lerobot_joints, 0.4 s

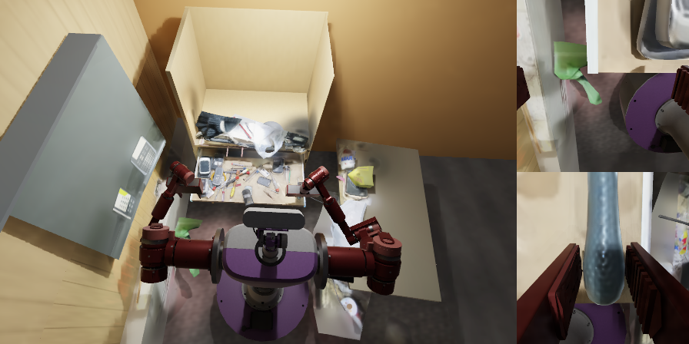R joints 133 -79 -123 -105 28 121 40, 414 -166 39, 26 0 -97, 1 -100 1, 26. L joints 61 72 -66 -111 -35 128 -37, 377 405 47, 0 -1 -100, 1 -100 1, 92. Camera -189 33 1349, 49 2 -87, 5 -100 1
{"right_j1.pos": 132.9, "right_j2.pos": -78.5, "right_j3.pos": -123.0, "right_j4.pos": -104.9, "right_j5.pos": 27.7, "right_j6.pos": 120.6, "right_j7.pos": 40.4, "right_grip.pos": 29, "left_j1.pos": 60.9, "left_j2.pos": 71.7, "left_j3.pos": -66.3, "left_j4.pos": -111.1, "left_j5.pos": -34.9, "left_j6.pos": 127.7, "left_j7.pos": -37.5, "left_grip.pos": 100}

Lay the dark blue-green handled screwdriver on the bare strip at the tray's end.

{"right_j1.pos": 131.9, "right_j2.pos": -78.0, "right_j3.pos": -123.7, "right_j4.pos": -104.5, "right_j5.pos": 27.6, "right_j6.pos": 118.8, "right_j7.pos": 40.4, "right_grip.pos": 10, "left_j1.pos": 61.3, "left_j2.pos": 71.6, "left_j3.pos": -66.3, "left_j4.pos": -111.2, "left_j5.pos": -34.8, "left_j6.pos": 127.5, "left_j7.pos": -37.4, "left_grip.pos": 100}
